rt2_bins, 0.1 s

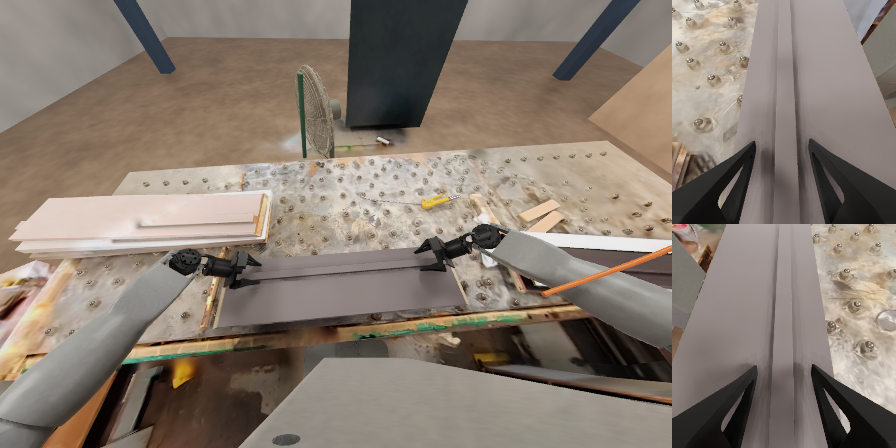R 421 -246 74, -7 70 -71, 100 9 -1, 64. L 372 341 70, 6 -71 -70, -100 -9 0, 63. Base. Camera 161 61 724, 54 0 -84, 0 -100 0

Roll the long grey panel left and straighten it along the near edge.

0 128 128 129 128 127 128 70 128 128 130 127 127 128 70 128 128 128
